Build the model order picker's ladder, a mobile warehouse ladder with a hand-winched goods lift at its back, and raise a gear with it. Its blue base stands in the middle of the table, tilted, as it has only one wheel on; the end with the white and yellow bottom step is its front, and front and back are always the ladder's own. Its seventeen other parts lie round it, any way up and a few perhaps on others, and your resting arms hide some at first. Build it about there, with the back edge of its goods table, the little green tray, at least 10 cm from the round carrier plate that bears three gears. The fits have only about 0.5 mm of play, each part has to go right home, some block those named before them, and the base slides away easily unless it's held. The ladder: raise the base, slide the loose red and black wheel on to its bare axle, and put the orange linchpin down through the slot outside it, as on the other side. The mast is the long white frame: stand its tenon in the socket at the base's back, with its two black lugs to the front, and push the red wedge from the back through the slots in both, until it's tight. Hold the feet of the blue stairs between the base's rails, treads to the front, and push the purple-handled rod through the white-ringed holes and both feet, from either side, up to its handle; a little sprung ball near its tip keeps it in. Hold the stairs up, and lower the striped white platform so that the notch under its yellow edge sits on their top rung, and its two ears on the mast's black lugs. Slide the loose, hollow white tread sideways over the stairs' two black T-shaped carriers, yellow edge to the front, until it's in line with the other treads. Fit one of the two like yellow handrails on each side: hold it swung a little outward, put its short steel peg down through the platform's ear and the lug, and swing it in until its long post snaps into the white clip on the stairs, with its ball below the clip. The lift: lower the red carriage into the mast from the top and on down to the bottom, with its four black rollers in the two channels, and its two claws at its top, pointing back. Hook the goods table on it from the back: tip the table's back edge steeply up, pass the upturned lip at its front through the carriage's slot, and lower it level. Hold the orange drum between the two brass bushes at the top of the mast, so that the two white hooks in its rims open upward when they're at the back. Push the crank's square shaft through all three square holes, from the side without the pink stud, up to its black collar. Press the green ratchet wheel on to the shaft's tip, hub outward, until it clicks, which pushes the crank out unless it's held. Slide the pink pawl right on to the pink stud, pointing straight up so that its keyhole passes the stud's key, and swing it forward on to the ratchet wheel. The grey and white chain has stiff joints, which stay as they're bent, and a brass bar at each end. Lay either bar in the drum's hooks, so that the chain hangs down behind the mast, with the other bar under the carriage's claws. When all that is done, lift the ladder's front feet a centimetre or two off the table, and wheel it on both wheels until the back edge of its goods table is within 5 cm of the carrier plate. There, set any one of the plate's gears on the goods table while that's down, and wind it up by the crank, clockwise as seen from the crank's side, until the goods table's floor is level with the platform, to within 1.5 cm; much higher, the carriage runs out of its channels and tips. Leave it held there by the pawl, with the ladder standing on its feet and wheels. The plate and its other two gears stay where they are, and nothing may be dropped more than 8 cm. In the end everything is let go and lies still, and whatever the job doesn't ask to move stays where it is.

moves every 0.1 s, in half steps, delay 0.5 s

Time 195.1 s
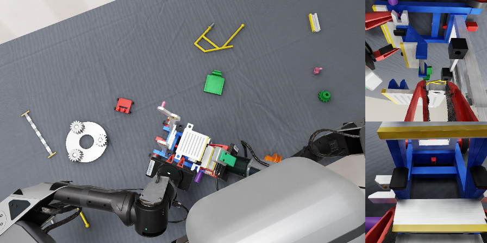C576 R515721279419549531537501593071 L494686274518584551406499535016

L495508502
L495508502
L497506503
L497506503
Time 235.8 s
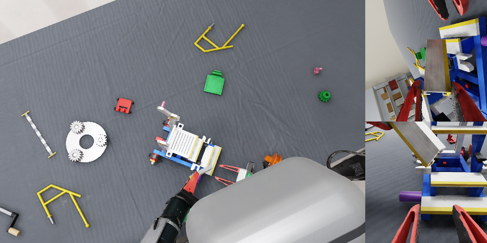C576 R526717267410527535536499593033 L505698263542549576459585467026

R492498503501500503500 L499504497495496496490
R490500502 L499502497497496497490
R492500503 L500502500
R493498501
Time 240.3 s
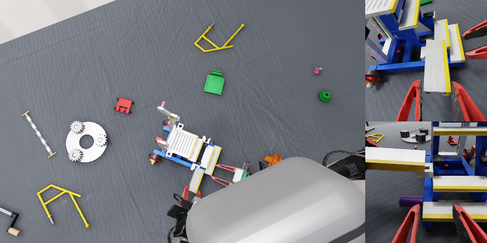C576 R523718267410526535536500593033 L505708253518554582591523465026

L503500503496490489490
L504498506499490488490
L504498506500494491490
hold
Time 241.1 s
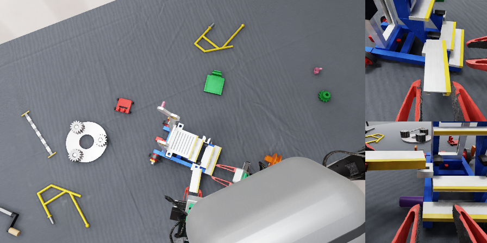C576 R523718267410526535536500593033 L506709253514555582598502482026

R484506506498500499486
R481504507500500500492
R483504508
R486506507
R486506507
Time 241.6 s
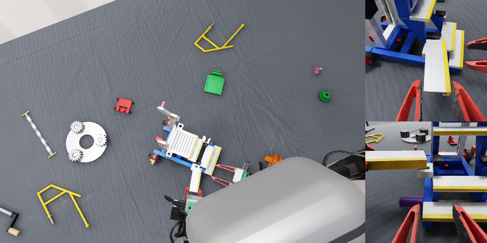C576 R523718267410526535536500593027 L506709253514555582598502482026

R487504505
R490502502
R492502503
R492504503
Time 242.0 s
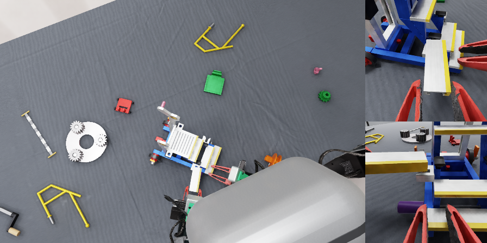C576 R519719269410526535536500593020 L506709253514555582598502482026

R491502505
R492502503
R492502503
R492502503
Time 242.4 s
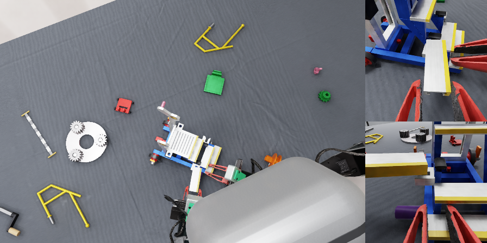C576 R517720269410526534536501593020 L506709253514555582598502482026

R494502504
R494502504
R494502504
R495502502
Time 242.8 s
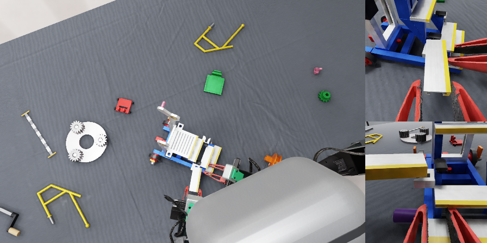C576 R516720270410526534536501593020 L506709253514555582598502482026

R495502502
R494502504
R494502504
R494502504
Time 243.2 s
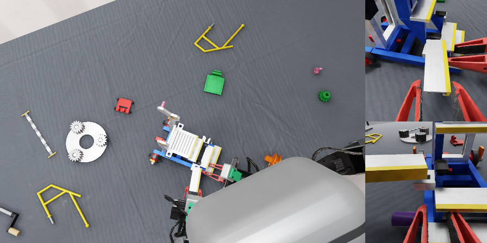C576 R515720270410526534536501593020 L506709253514555582598502482026

R495504502
R497502503
R499502502501502498480
R499500502501502498480
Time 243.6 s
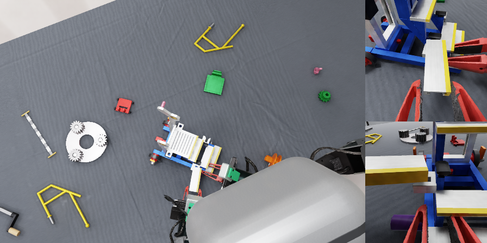C576 R513721271410526534536501593020 L506709253514555582598502482026

R499500497498500499492
R499500497498500499493
R501500498500500500493
hold
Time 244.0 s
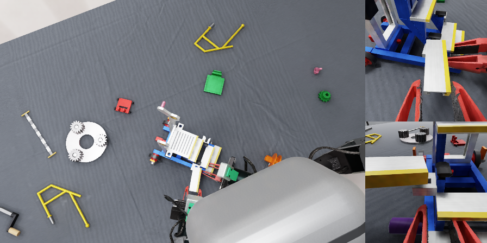C576 R513721272410526535536500593007 L506709253514555582598502482026

hold
hold
hold
L497498501497502501490
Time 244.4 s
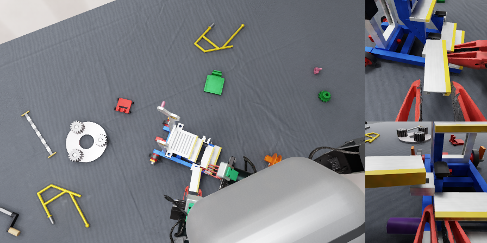C576 R513721272410526535536500593008 L506709253514555582598502482026

L497496501493504501490
L494490504493504501490
L495486506493506501490
L497490507
L498490508
L499494502
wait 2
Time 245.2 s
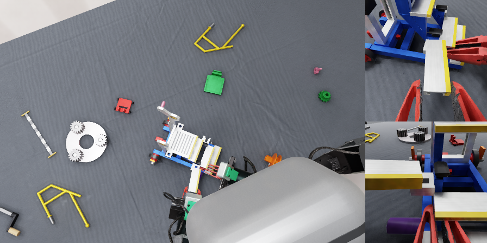C576 R513721272410526535536500593008 L505709253516561578598501479026

hold
hold
hold
hold
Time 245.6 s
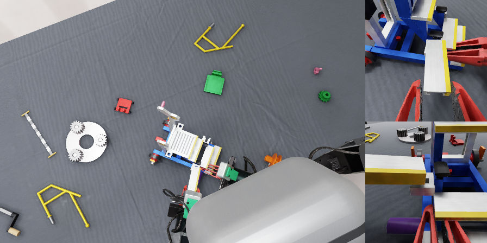C576 R513721272410526535536500593008 L505708254517560578598501478026

hold
L502498501
L502496501
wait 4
L504500506
L507500510
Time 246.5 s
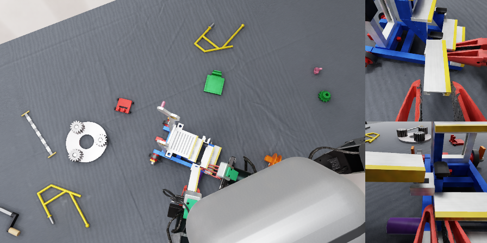C576 R513721272410526535536500593008 L504707254516560578598501478026

L505500509
L502502510
L502504510
L498504510
L495504506
L494506504
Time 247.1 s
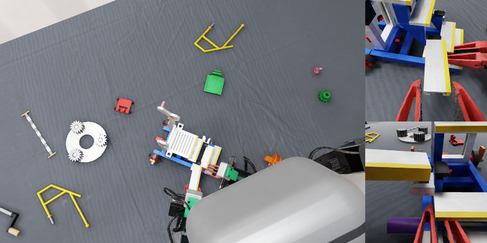C576 R513721272410526535536500593008 L506707255517560578598501478026

L496506505
L498508505
L498508505503502499490
L497506507505506498490
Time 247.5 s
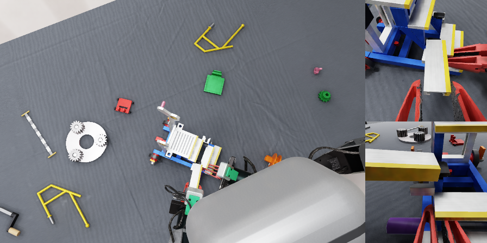C576 R513721272410526535536500593008 L506707256517560578597501478026

L494506508507508499490
L494506508504504500490
L494506508504504500490
L496506509507506499490
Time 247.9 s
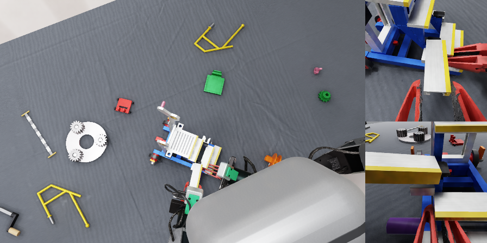C576 R513721272410526535537500593008 L506708256518560578597500477026

L496506509507506499490
L496506509507506499490
L495506511507506499490
L495506511507506499490
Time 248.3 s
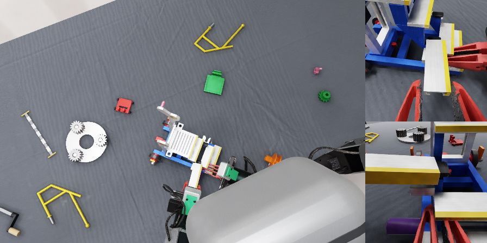C576 R513721272410526536537500593008 L505708256522558579596499473026

L497504512507506499490
L497504512506506501490
L497504512506506501490
L497504512507506499490
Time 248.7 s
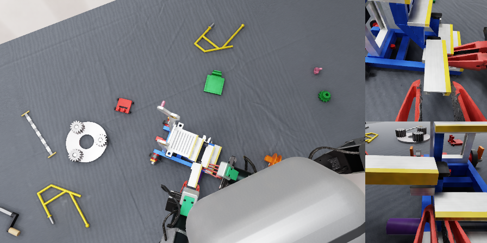C576 R513721272410526536537499593008 L504709257527554580595499469026

L497504512507506499490
R497500497 L497502512506504501490
R497500497 L499500513
R497500497 L501498512
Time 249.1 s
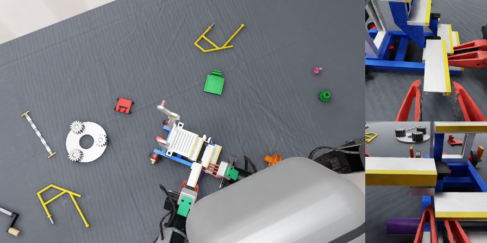C576 R513721272411526536537499593008 L504710257530552580594499466026

R497500497 L501498512
L501498512
L499498511
L499498511
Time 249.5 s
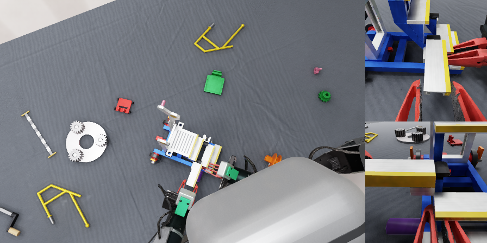C576 R513721272411526536537499593008 L503711257533550580593498463026

L501498512
L501498512
L501498512
L501498512
L499498511
L501498512
L499498506
L497500501502500501490
L497500497
L499500493500498500490
L498502490
L500502491
L507498490495488502490
L513492491492478503490
L531486490492476498490
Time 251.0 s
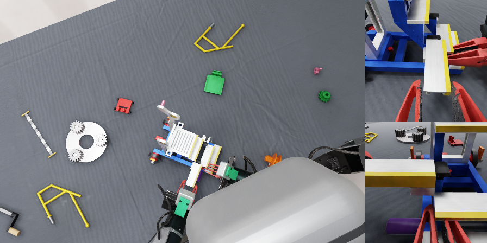C576 R513721272410526536537499593008 L503711257532550580593499463026

L535486490493474497490
L530490492495486496490
L525494494499498493490
L508498497
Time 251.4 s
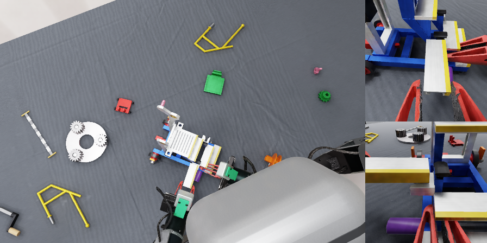C576 R513721272410526536537499593008 L502710256523553581596502472026

hold
L501502498
L501502498
hold
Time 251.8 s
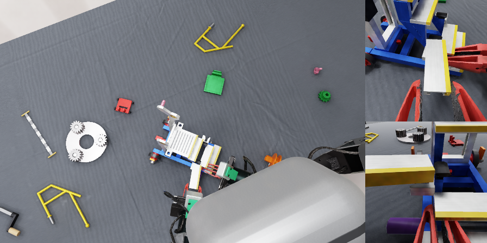C576 R513721272410526536537499593008 L506708255515555582598500482026

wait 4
L498502499
L496502498
L494502499
L494502499
L494502499
L496502500
hold
hold
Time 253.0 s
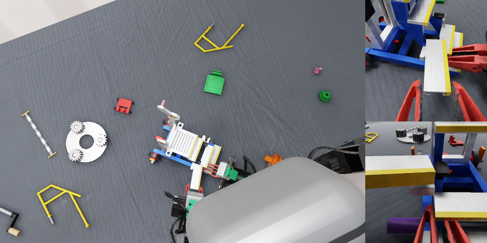C576 R513721272410526536537499593008 L506708255515555582598500482026

hold
hold
L501498507502502501490
L504498511
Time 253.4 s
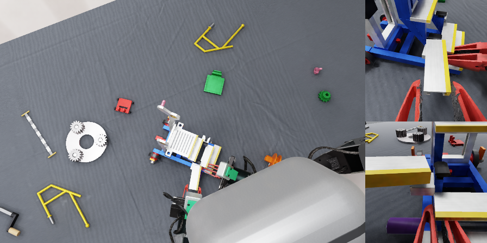C576 R513721272410526536537499593008 L505709255515555582598500482026

L501498512
L499500511
L498500510
L496500509
L494502508
L496504505
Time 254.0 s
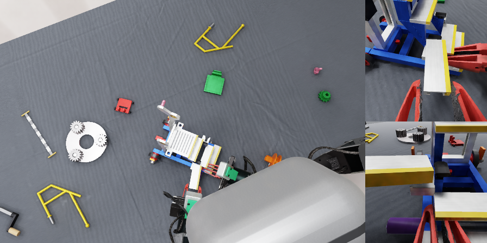C576 R513721272410526536537499593008 L505709255516555582598500481026

L498504504
L498502504
L498502505502504501490
L497502507503508499490
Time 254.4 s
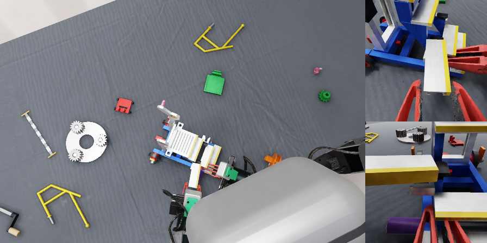C576 R513721272410526536537499593008 L505709256516555582598500481026

L494500508504510500490
L495500506504508502490
L493502506502506501490
L493502506502506501490
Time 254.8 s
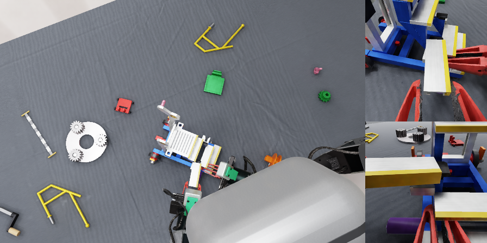C576 R513721272410526536537499593008 L506709257517555582598499480026

L497500507504508500490
L495500506504508500490
L496500505
L496500505502504501490
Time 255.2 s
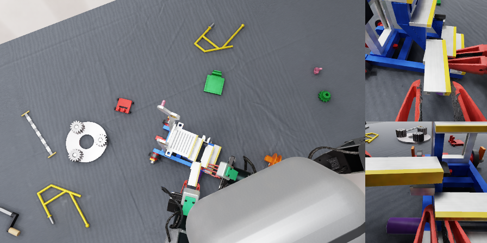C576 R513721272410526536537499593008 L505710258521553582597499475026

L495502506502506501490
L495500506503508499490
L495500506503508499490
L493502506502506501490
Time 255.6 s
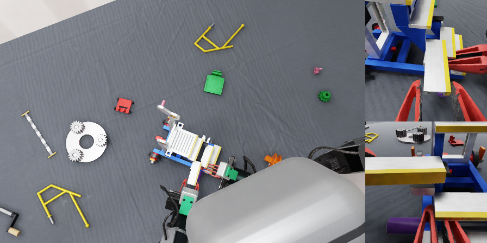C576 R513721272410526536537499593008 L504710258526552582596499470026

L493502506502506501490
L494502504
L498500504
hold
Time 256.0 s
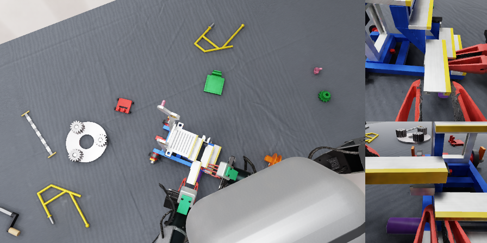C576 R513721272410526536537499593008 L504710259530550581594499466026

hold
hold
hold
hold
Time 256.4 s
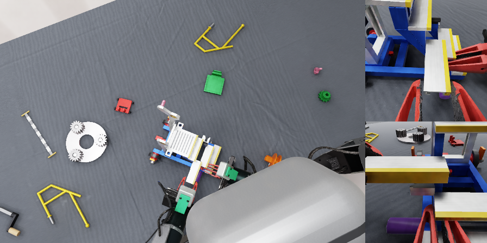C576 R513721272410526536537499593008 L503710259532550581593499463026

L504500511
L509500519
L507500519501500498490
L507500519
L507500519
L508500521
L506500516
L505500513
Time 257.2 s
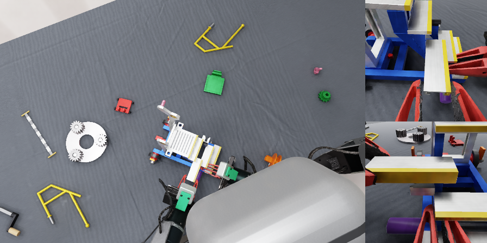C576 R513721272410526536537499593008 L504710262532549581593499463026

L505500513
L505500513
L505500513
L504500511
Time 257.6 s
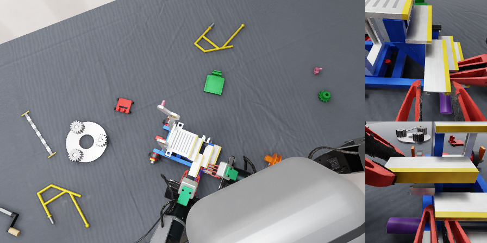C576 R513721272410526536537499593008 L505710265533549581593498463026

L503500508
L503500508
L503500508
L503500508
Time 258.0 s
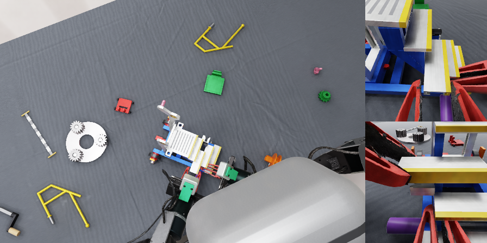C576 R513721272410526536537499593008 L506710267533549581593498463026

L503500508
L501500507
L502500505
L502500505
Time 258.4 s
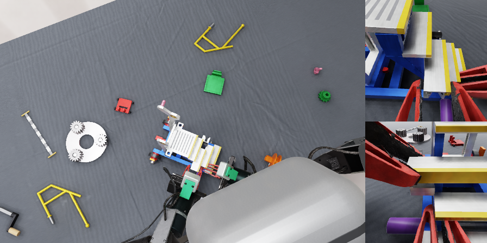C576 R513721272410526536537499593008 L507710269533549581593498463026

L500500504
L502500505
L502500505
L502500505
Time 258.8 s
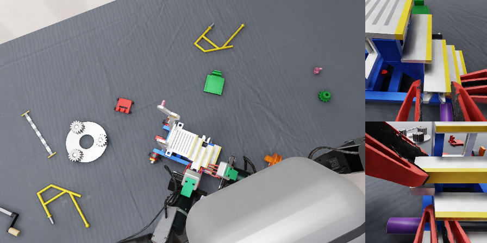C576 R513721272410526536537499593008 L507710270533549581593498463026

L502500505
L502500505
L502500505
L502500505
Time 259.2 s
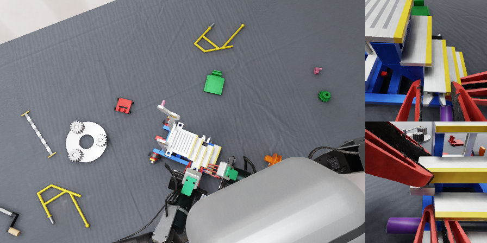C576 R513721272410526536537499593008 L508710271533549581593498463026

L502500505
L502500505
L502500505
L500500504
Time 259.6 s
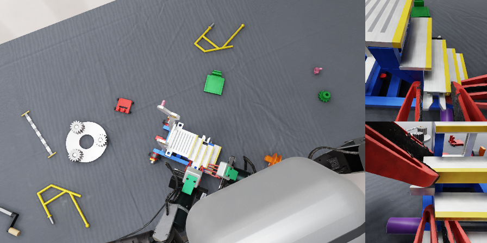C576 R513721272410526536537499593008 L508710272533549581593498463026

L500500504
L500500504
hold
hold
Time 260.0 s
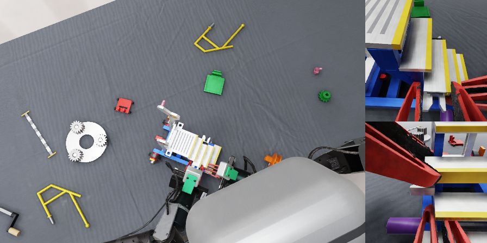C576 R513721272410526536537499593008 L508710272533549581593498463026

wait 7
L500500500500500500514
L498502499500500500510
L500502500500500500507
hold
L495500491
L494500484
L494498480
L496500480
L504502482
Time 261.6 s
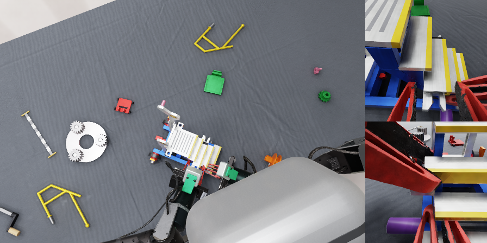C576 R513721272410526536537499593008 L508711272533550580593498463035

L511500485
L514500484
L513498486
L515498487
L514498489
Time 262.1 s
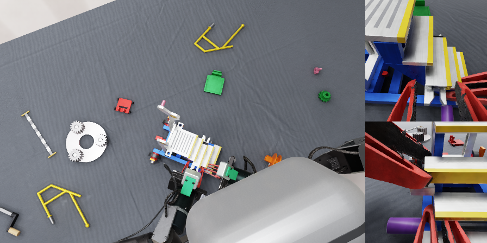C576 R513721272410526536537499593008 L507710270533549581593498464035

L512498492
L511498494
L512498497
L511498496
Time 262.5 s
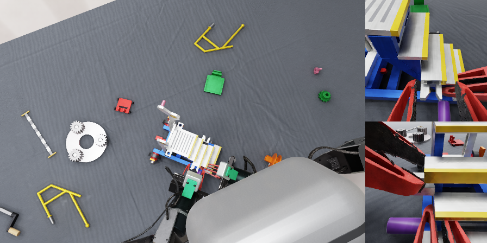C576 R513721272410526536537499593008 L508710269532549581593499464035

L511500496
L507500494
L506500496
L505502498
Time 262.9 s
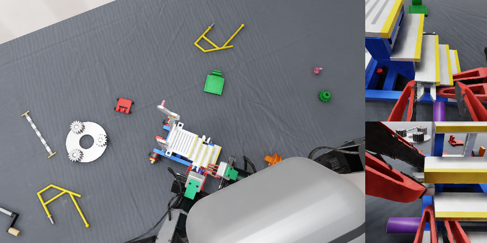C576 R513721272410526536537499593008 L510710269532549581593498464035

L504500500
L504500500
L504502502
L504502502
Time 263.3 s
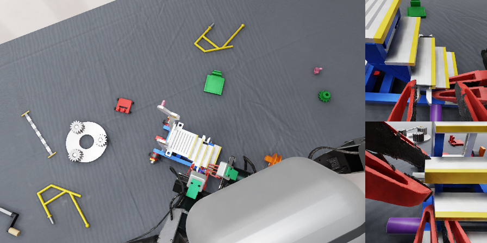C576 R513721272410526536537499593008 L511710269533549581593498464035

L503500503
hold
L503500503
L503502503
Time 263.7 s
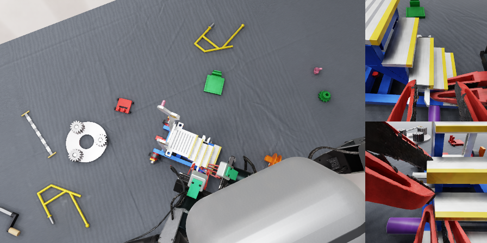C576 R513721272410526536537499593008 L512710269533549581593498463035

hold
hold
hold
hold
